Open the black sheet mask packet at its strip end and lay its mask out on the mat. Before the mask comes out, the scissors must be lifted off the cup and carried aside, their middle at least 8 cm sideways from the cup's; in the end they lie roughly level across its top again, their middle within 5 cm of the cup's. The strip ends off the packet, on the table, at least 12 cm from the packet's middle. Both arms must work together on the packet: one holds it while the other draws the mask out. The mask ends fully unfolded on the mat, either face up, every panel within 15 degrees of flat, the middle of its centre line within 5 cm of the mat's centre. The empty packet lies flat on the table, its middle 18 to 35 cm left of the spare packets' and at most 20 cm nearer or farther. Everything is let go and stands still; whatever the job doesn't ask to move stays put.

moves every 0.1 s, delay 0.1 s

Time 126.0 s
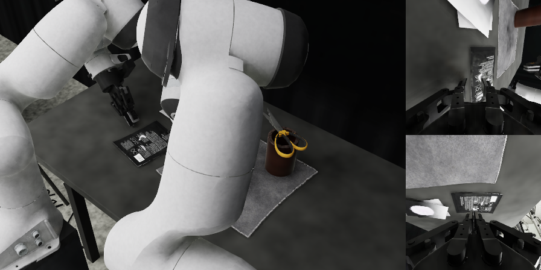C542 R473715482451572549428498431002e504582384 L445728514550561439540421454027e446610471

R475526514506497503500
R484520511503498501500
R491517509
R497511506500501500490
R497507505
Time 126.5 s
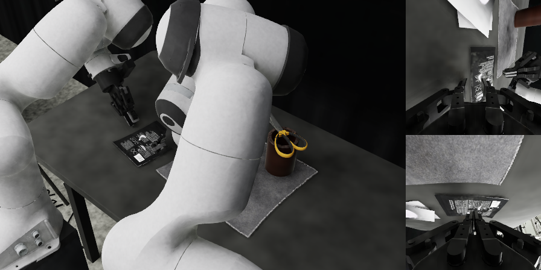C542 R465726486448568551429499429002e508591395 L445728514550561439540421454027e446610471

R499502502
hold
hold
hold
R500502501
R500505501
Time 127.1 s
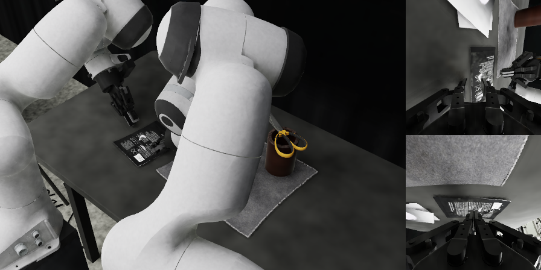C542 R465726487448568552429499430001e508593396 L445728514550561439540421454027e446610471

R500505501
R499506501
R499506501
R499506501
R500505501
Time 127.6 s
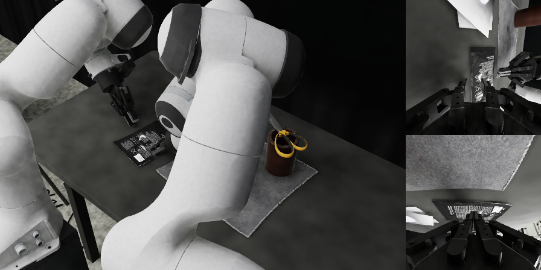C542 R465729487448569551429499430001e508594398 L445728514550561439540421454027e446610471

R500502502
R499503501
R499504501
R500504501
R500503501
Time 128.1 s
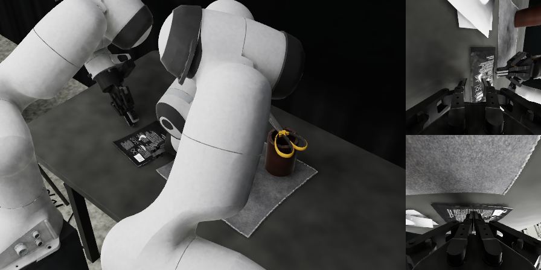C542 R465731487449569551429499430001e508595398 L445728514550561439540421454027e446610471

R499503501
R499503500
R499504500
R500500500
hold
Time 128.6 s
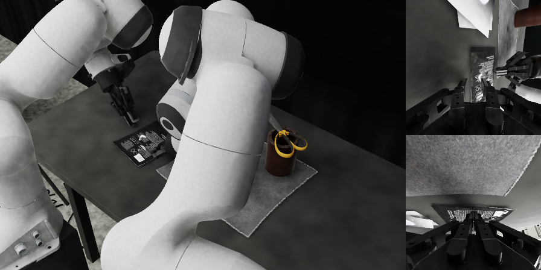C542 R465731487449568552429500430001e508596399 L445728514550561439540421454027e446610471

hold
hold
R500502500
R500503500
R500504500
R500505500
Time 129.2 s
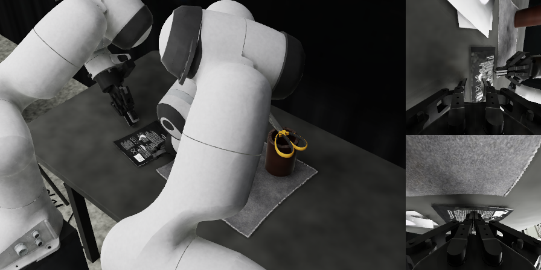C542 R465731487448568552429499430001e508596399 L445728514550561439540421454027e446610471

R500506500
R500508500
R500500500
hold
hold
hold
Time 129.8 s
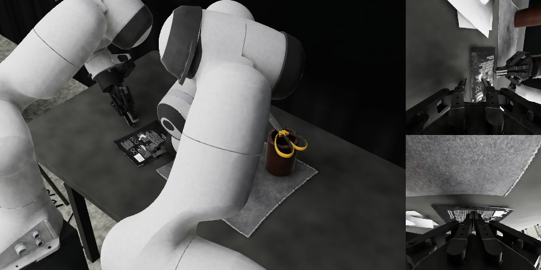C542 R465731487448568552429499430001e508596399 L445728514550561439540421454027e446610471

hold
R500501499
R501502499
R501503498
R502504498
R501503498
R500502499
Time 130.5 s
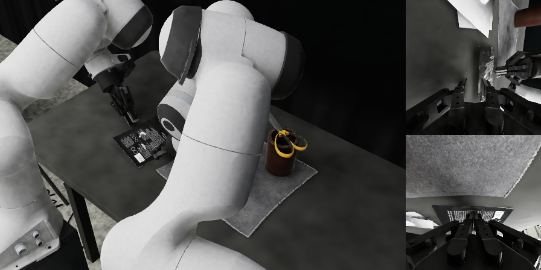C542 R465731487448568552429499430001e508596399 L445728514550561439540421454027e446610471

R500502499
R500502499
R500502499
R500502499
R500502499
R500502499
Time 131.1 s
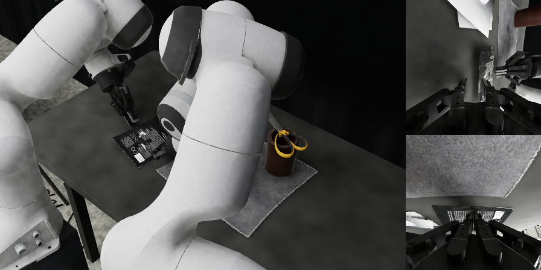C542 R465732487448568552429499430001e508596399 L445728514550561439540421454027e446610470

R500502499 L502502497
R500502499 L505504494
R500502499 L507506491
R500502499 L506505492
R500502499 L505502493
R500502499 L505501492
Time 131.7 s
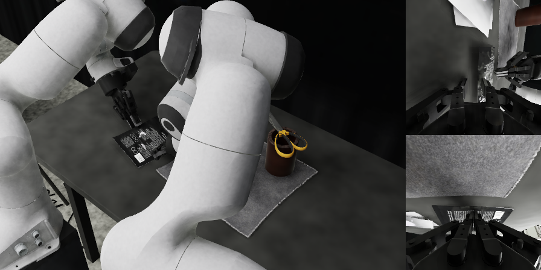C542 R465732487448568552429499430001e508596399 L447730511550561439540421454027e448610469

R500502499 L506501492
R500502499 L506501492
R500502499 L504501494
R500502499 L502501496
R500502499 L501501498501500500473
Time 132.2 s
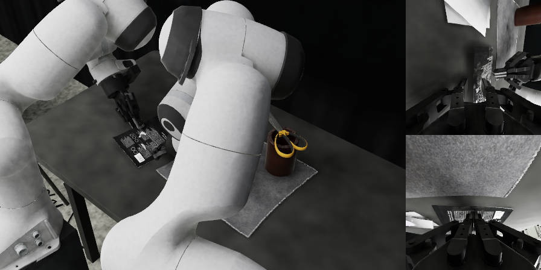C542 R465732487448568552429499430001e508596399 L449730509550561439540421454027e448609467

R500502499 L501501498501500500473
R500502499 L501501498501500500476
R501502499 L500500499500500500486
R500502499 L500500499500500500487
R500502499 L500500499500500500487
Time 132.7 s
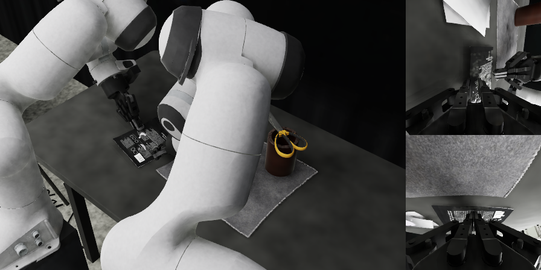C542 R465731487448568552429500430001e508594397 L449730509551562440540421453013e449609467

R500502499 L500501499500500500487
R500502499
R500502499
R500502499
R500502499
R500502499
R500502499
R500502499
R500502499
R500502499
R505492495
R510482491 L500501499
R517472487
R517468488500500500499
R524470484495499495514
R529469482491498491500
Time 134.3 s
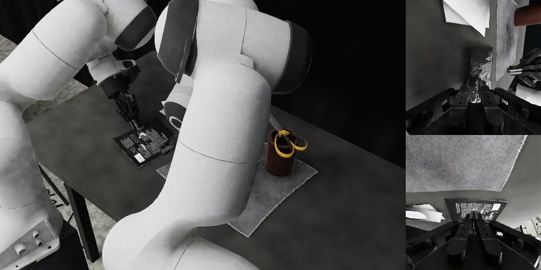C542 R475721481451572550429500430004e506585387 L449730509551561440540421453013e448608467

R534464482490498490500 L501495499499500499490
R534464480490498491494 L502489498498500498490
R538467478489498490495 L502484497497501497490
R537467479489498490500 L501484498497501498488
R535466479489498490507 L501485499497500498490
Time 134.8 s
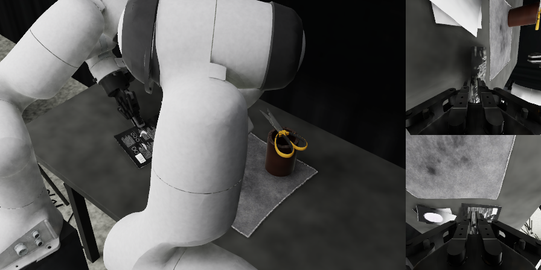C542 R494702471465587534431501427011e498572368 L451725507553557437537418456009e447607467

R537467479489498489500 L501484500497500498491
R539466479489498489506 L503481502495500496492
R538466480490499489500 L504480504494500494493
R537466480490499490505 L505482506493500494493
R537467480489498489500 L504484506493500495493
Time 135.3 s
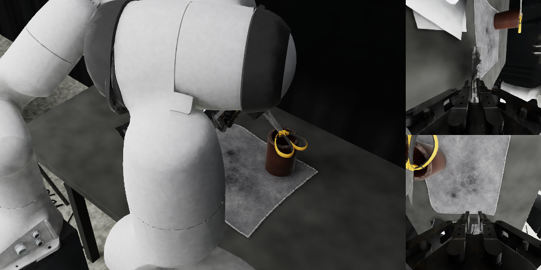C542 R514685461483597517434501425019e493567353 L453717508557548433531412464008e444605468

R533470482490498491506 L503488505495501497493
R529473486492499492500 L501492504497501498493
R520483489495500494500 L500496502
R513488492496500495500 L500498502
R505495496 L499499502
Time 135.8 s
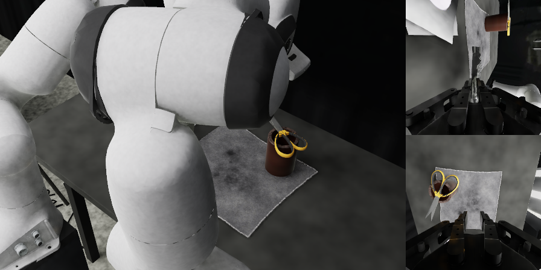C542 R527673454496600504436500423025e491566348 L454713509558542430528409468008e442606471

R502497499 L499499502
L499498502
L499498502
L499499501
hold
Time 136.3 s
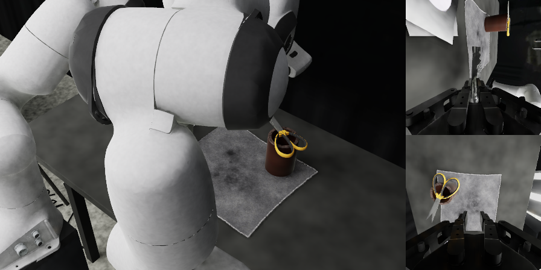C542 R528673454496600504436500423025e490566348 L454713509558542430527409468008e442606471

hold
R500500500 L517492500505501494493
L534485499509501488493
L544481497511500487493
L541484496511500488493
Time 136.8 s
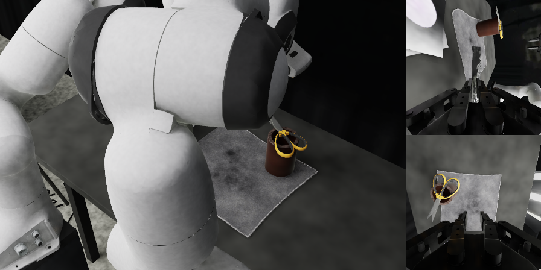C542 R528673454496600503436500424025e490566348 L466708509562541433514410458008e442602468

L536486497511500487493
L534486497510500487493
L531489493510500487493
L529491489511500487493
L527495485512500486493
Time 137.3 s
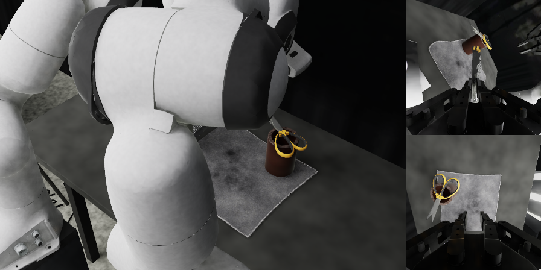C542 R528673454496600503436500424025e490566348 L483701506571537440491420441008e442595460

L526496482513500484493
L523498479514500483493
L522500476515500483493
L520502472514500482493
L519504469514501482493
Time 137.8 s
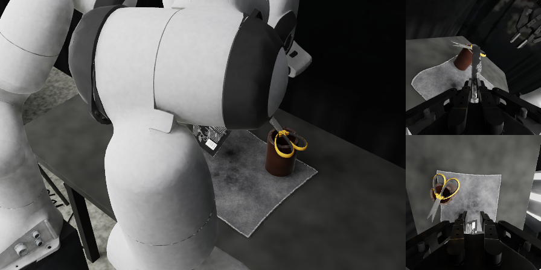C542 R528673454496600503436500424025e490566348 L496699495580527447467445423007e442590454

L515506469514501482493
L514504468514500483493
R491505507 L513505468514500482493
R482510515 L513505468514500482493
R476513520 L512505473512501484493
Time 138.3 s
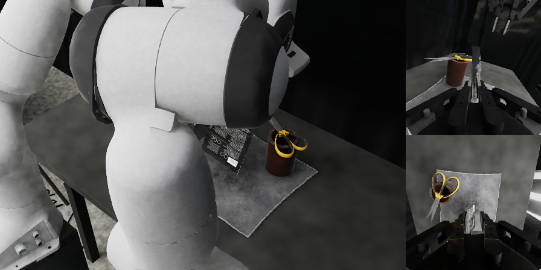C542 R524675457496600503436500423025e491567350 L504702478586512450452482414007e444591451

R479512519 L510506477511500487493
R484509515 L507504485508500491493
R485508514 L504503489505500494493
R490506510 L502501496502500497493
R493504507
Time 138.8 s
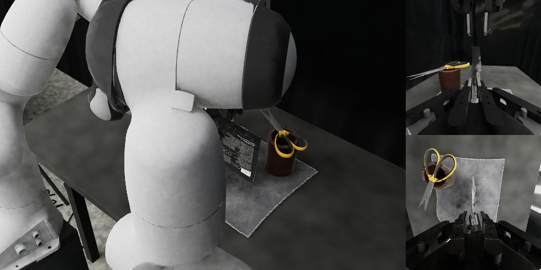C542 R515680465496600503436500423025e494568356 L507703471586505450450501414007e447593451

R498501503
R499500501
hold
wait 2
R499506500
R499512501
